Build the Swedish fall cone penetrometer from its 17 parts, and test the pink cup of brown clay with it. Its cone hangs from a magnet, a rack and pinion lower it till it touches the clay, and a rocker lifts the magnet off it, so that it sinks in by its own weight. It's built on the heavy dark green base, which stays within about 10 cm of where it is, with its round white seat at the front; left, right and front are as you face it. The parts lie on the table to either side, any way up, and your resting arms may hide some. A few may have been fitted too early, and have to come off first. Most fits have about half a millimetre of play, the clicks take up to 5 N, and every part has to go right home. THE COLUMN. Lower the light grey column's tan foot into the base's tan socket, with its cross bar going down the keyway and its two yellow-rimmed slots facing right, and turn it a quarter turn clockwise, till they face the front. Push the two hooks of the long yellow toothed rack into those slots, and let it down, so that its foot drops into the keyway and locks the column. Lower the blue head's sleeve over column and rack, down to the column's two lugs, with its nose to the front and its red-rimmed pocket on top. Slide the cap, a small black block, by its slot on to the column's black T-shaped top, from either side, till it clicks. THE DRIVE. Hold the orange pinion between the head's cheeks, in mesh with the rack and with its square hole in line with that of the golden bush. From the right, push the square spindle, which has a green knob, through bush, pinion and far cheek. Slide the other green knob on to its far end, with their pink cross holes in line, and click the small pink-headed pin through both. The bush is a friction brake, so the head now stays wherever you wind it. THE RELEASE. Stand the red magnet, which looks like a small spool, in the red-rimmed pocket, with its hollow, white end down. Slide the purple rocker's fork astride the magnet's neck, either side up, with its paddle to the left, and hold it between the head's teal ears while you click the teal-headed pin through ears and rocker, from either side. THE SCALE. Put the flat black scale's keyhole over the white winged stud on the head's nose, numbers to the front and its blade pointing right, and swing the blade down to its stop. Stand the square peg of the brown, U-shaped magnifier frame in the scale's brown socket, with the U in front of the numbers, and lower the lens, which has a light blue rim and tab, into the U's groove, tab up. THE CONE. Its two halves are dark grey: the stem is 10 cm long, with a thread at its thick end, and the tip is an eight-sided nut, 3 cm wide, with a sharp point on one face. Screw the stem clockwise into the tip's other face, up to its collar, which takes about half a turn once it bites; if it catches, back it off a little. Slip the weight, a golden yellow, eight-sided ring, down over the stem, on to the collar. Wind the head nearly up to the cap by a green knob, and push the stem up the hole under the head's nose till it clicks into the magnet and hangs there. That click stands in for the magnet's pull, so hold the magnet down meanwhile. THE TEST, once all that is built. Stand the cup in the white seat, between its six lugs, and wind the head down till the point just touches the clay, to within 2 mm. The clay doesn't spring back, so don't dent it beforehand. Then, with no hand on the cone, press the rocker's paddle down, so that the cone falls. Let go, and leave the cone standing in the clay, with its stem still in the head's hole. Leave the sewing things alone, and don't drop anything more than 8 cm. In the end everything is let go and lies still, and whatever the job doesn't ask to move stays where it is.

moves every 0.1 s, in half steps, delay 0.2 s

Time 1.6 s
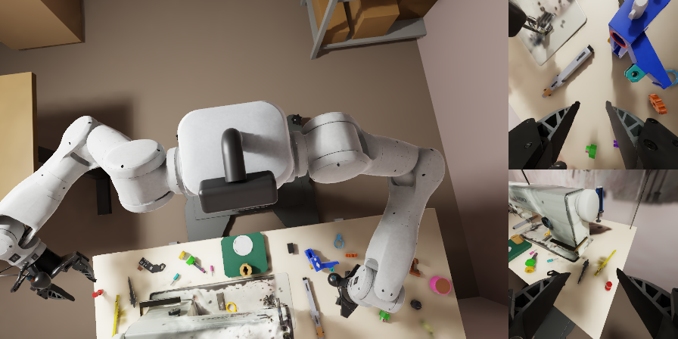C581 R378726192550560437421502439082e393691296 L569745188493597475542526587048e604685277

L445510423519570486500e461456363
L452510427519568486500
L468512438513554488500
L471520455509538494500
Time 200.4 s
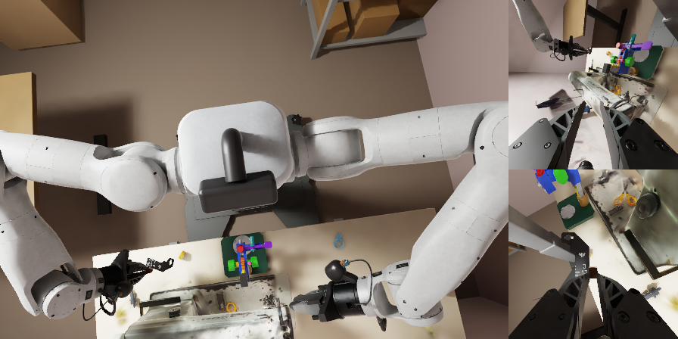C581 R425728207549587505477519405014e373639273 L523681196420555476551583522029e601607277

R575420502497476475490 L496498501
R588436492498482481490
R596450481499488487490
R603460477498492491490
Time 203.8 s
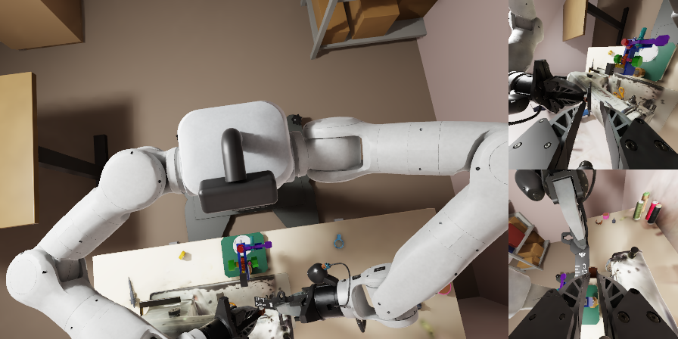C581 R506691190570568522511520403014e394660218 L514686194420555476551583522029e599607268

L500500500500502500471
L500500500500502500471
L500502498500500500485
L502502498
L502502500
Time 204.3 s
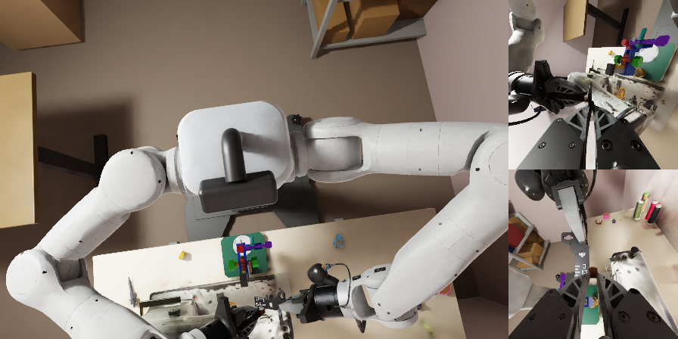C581 R506691190570568522511520403014e394660218 L514686194420555476551583522004e599607267

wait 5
R500500500500500500519 L500500500
R500500498500500500519
R500500498500500500515
L498496500
R495496497e494480501 L498496500
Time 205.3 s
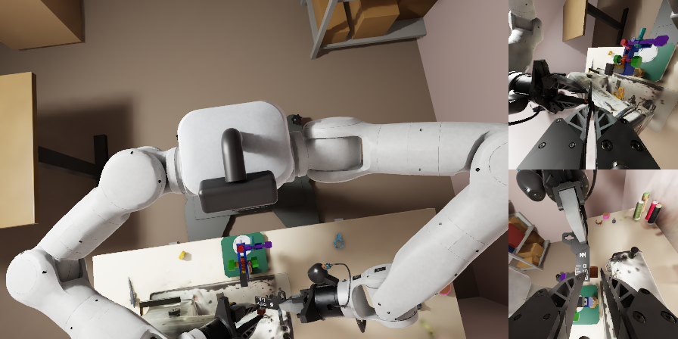C581 R507691190570568522511520403030e394660218 L514686194420555476551583522004e599607267

R491492496e491474502
R480484490
R473478490
R468472487
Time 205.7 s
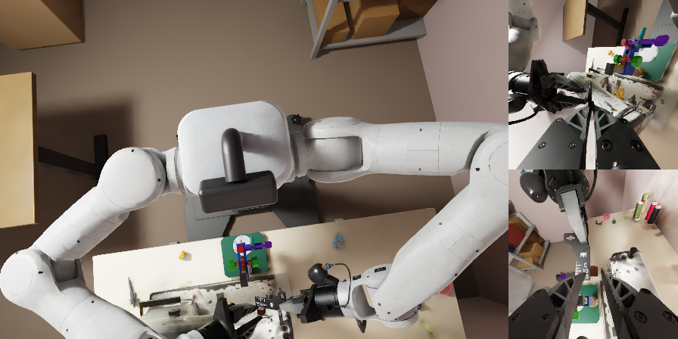C581 R505690190571567522511520403031e393657218 L514686194420555476551583522004e599607267

R466470487
R474474486
R482482488e490478508
R495488497495496505500e501474496 L500500500490506498497
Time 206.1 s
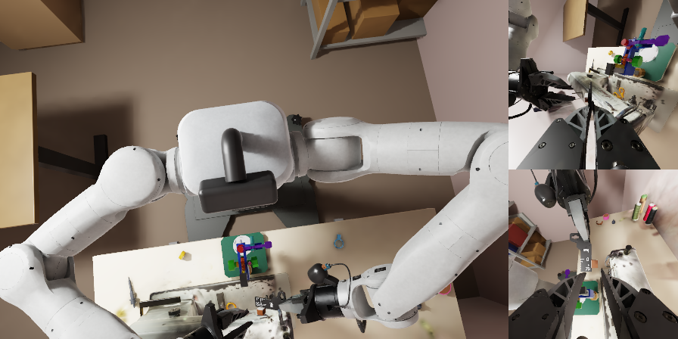C581 R500685189570568522511520403031e390654220 L514686194420555476551583522004e599607267

R506490501490492508500 L500500500482512496497
R523484509483482515500 L500500500465524491497
R530482514477474522500 L500500500452532486497
R538486516477472520500 L498498498442538484497
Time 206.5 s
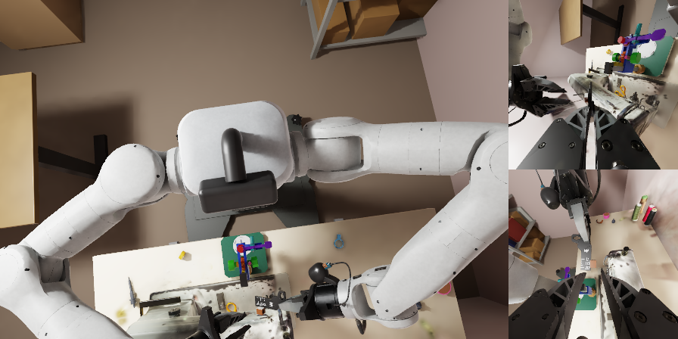C581 R499681188566572522515515402031e392649218 L514686194420555477555583509004e601609268

R538496514482476519500 L498500500438542483497e532556513
R532514511489486512500e536460477 L498500502438544483497e530556512
R527524510495494505500e521474488 L498498500438542485497
R513528507 L498500500436542484497
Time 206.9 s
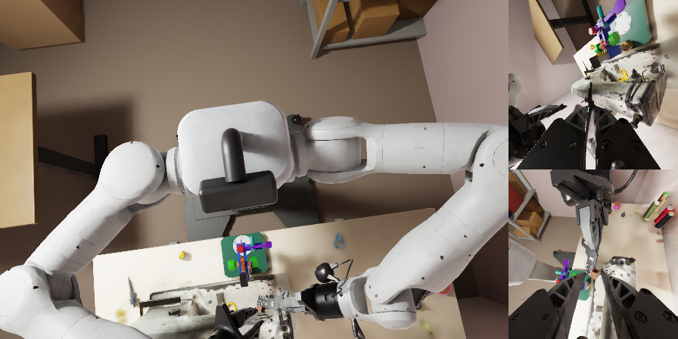C581 R506680191553582521531505405031e401643210 L514686194421556476560568458004e605616270

R511520508 L497500504436544483497
R505512505 L499500504442540484497
R501506504 L500500502446536485497e509522506
Re502484502 L500502502462526488497e509520504
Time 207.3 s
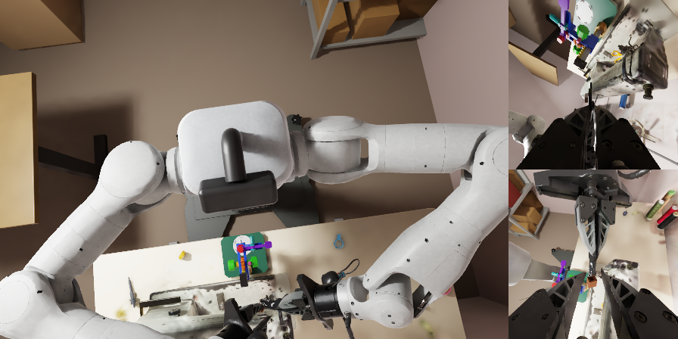C581 R509684192551584521532504405031e403640209 L514686194420555475546530417004e608622271

Re502480502 L497500504477518495497
L497500504488508498497
hold
hold
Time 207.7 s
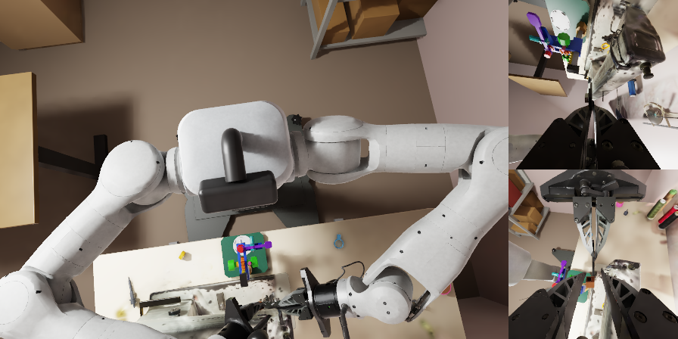C581 R510684193551584521532504405031e403638209 L514686194420555476532505406004e609624272

hold
hold
hold
hold
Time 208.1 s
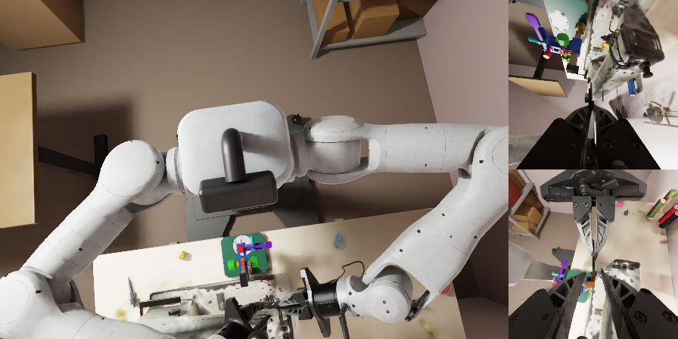C581 R509684193551584521532504405031e403638209 L514686194420555475532504405004e609624272

hold
R504504501
R508508502
R513520505
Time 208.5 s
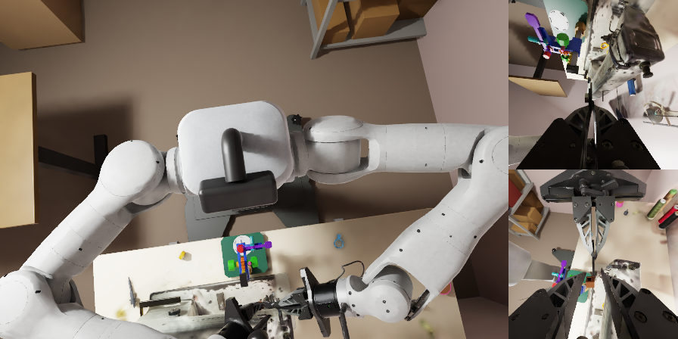C581 R510684193551584521532504405031e403638209 L514686194420555475532504405004e609624272

R517528508
R518530510e514498491
R518528510e514494493
R511522506
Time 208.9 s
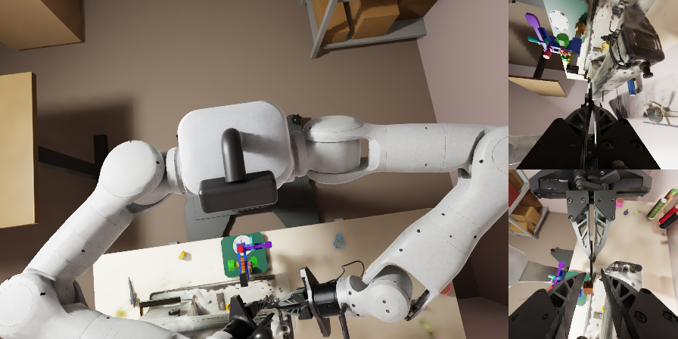C581 R512687193551584520532503405031e404639208 L514686194420555475532504405004e609624272

R509518506
R507512506
R505508505
R502504502e504488499
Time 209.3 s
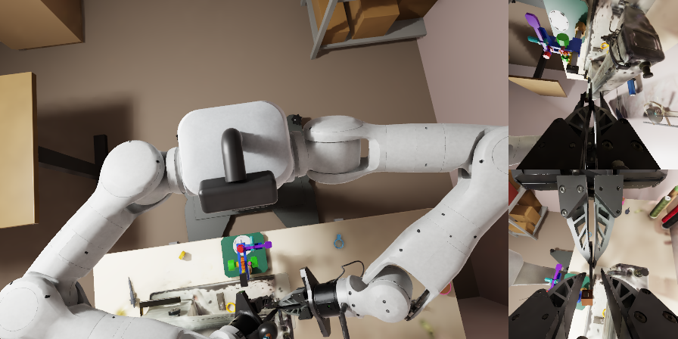C581 R515692194551584520532504405031e406639207 L514686194420555475532504405004e609624272

Re504488499
hold
hold
hold
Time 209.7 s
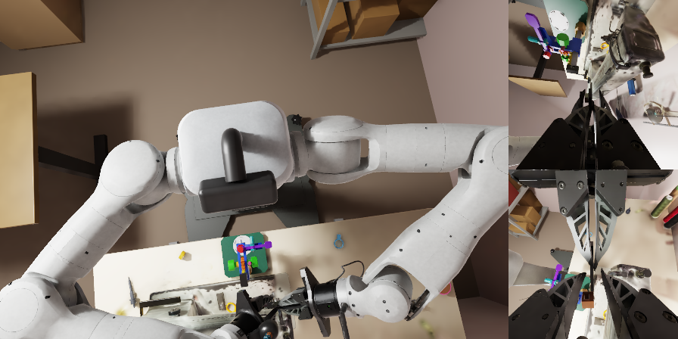C581 R515693194551584521532504405031e406638207 L514686194420555475532504405004e609624272

R500500500500498502469
R500500500500498502469
R500498498500500500483
hold
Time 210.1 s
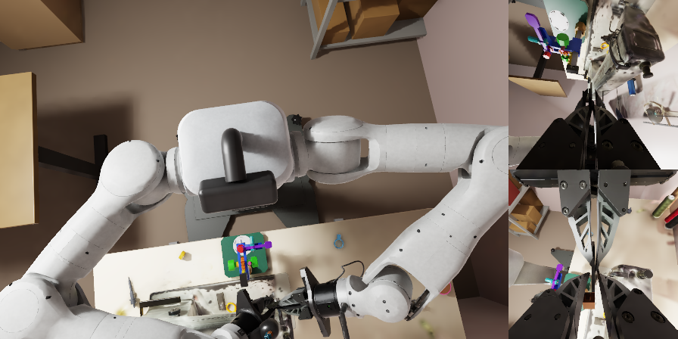C581 R515693195550584521533504406011e407638207 L514686194420555475532504405004e609624272

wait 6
L500500500500500500519
L500500500500500500519
L500500500500500500514
hold
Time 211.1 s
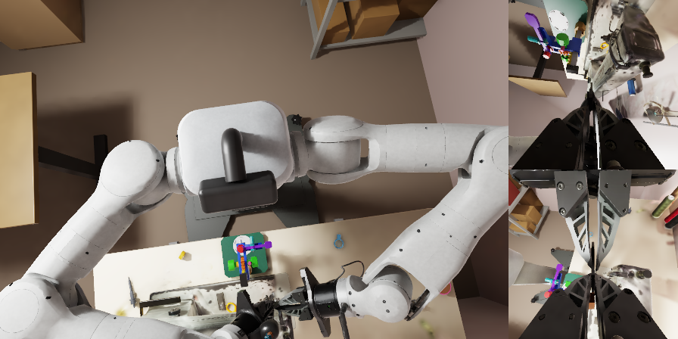C581 R515693195550584521533504406004e407638207 L514686194420555475532504405007e609624272

L506498501
Re502484502 L510494502
Re502482502 L520484504
L529478506
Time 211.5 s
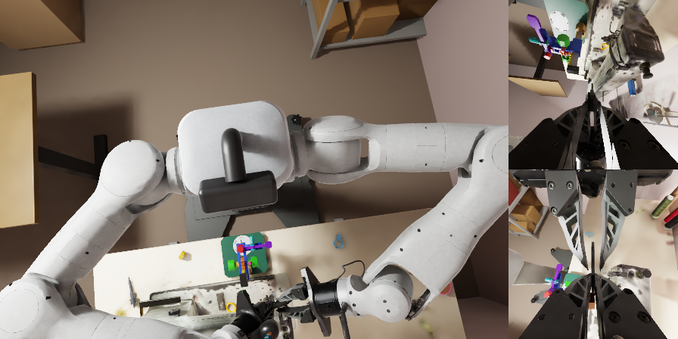C581 R515693195550584521533504406004e407637207 L514686194420555475532504405021e609625273

L536470503
L538468504
L531472500
L523476499
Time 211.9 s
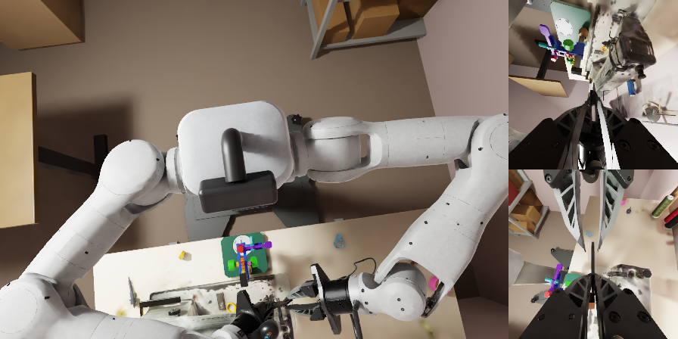C581 R515693195550584521533504406004e407636207 L519683197420556476531505405021e611629278

R492494511499500506498e501474506 L520488494503492507514
R481486523497502514498e500460510 L516496491509486514514
R463488541491504525498 L525506487521476525509
R451494557489506532498 L536510483528468534500
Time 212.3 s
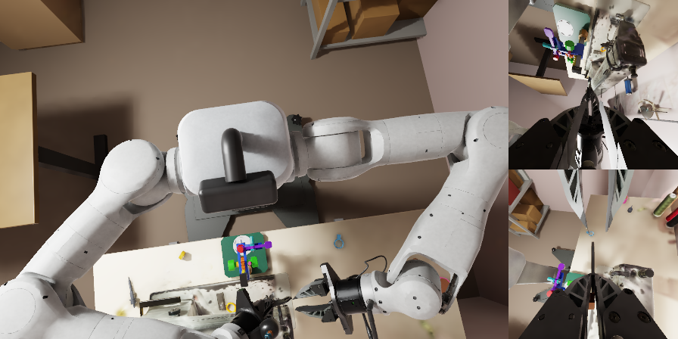C581 R514692196548585521532505405004e407633208 L525680197420554475534507406031e613640285

R445518568488506538498 L546512477531462539500
R442540570485506540498e528400530 L549510473534458542500e480600547
R437560575487504540498 L557518473536454540500e477562550
R431564565483506543498 L566534477539454537500
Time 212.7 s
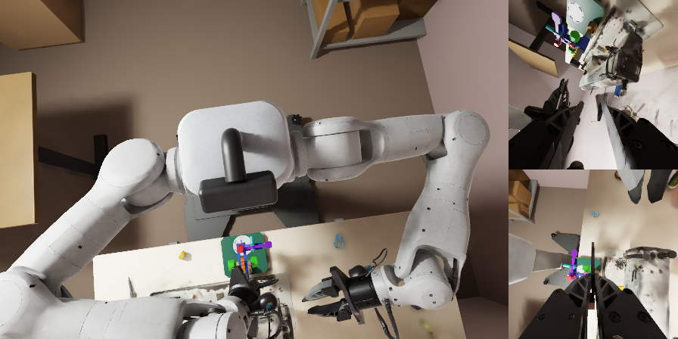C581 R504694208527595513526506404004e409622211 L532683194416542466550535421036e611661291

R433570566485506542498e588404531 L572538480540454535500
R434570560484506539498 L576538479538452533500e480516549
R442578553487506534498 L580542480538450533500e488490547
R451584549488504530498e651448530 L583558487543452529500
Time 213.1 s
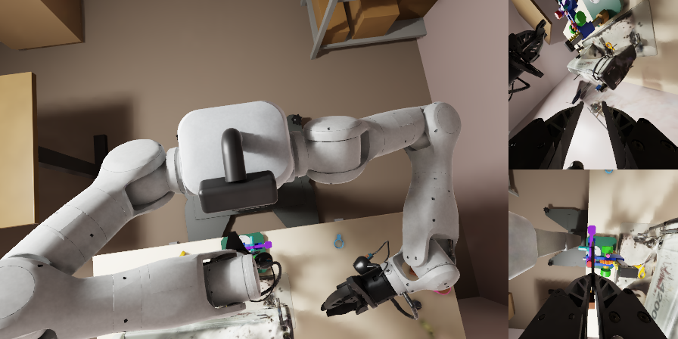C581 R492707222500600503519503402004e424602217 L545688189420532449557567453036e606672301

R457584538490504527498e659464531 L586560491543452527500
R459580522489502522498 L589558494541452527500e493478533
R474560509493502515498 L592558499541450527500e498466530
R484540499498502512498 L591570507544452524500
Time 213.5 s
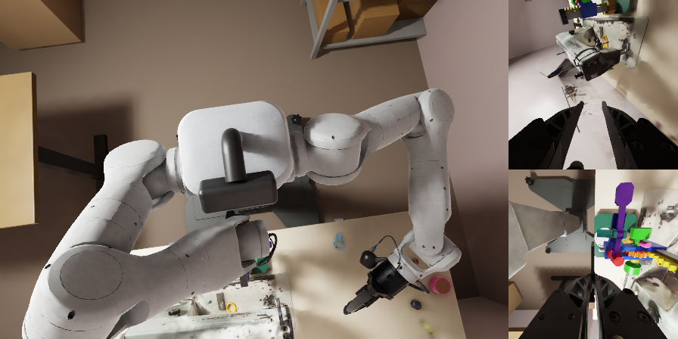C581 R484722231482598496516499401004e449594221 L559697187432533435551585490036e604672309

R499518485e530506504 L592568511542452525500
R501506484e511496508 L593566513542450525500
R503498484 L594566520542450525500e499474514
R502500492 L591564525540452525500e504470509
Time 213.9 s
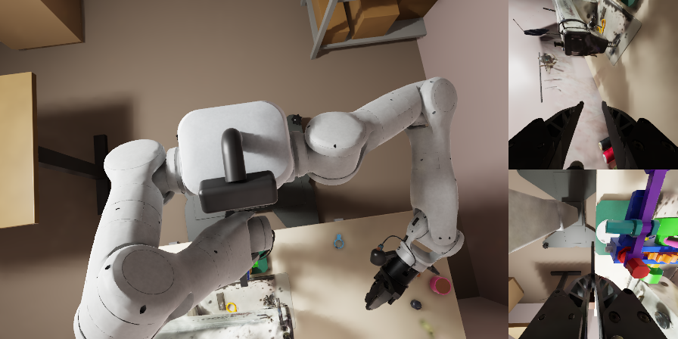C581 R481731232474596494515498401004e463597221 L577709187450543425530590531036e603667314

R501500496 L589568533540452525500
L586564537538452524500
L586560538535450526500
L586556540533450525500e504480499
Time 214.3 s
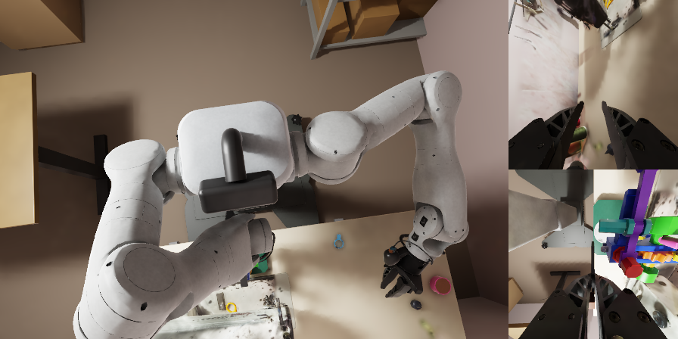C581 R481731231474596493515497401004e463597222 L597724192470559425492577564036e603663316

Re506494509 L583552544532450525500e507478497
Re508494512 L580554547532452525500
L582550550529450529500
L583548550527446528500
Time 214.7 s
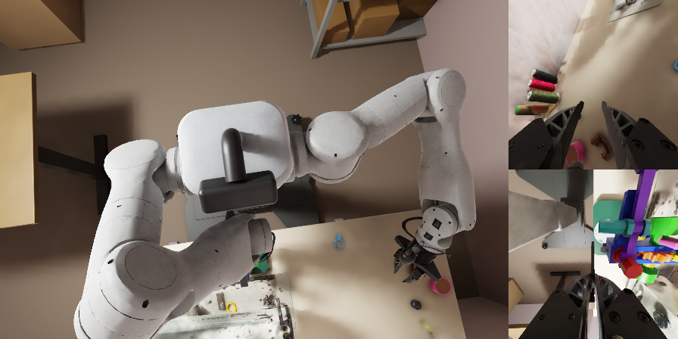C581 R481731230474596493515497401004e464596222 L614735200483572432454555570036e603661316

L583546550522442529500
L582542550521442529500e509492488
L566540536515454524500e512490480
L550540523511466517500
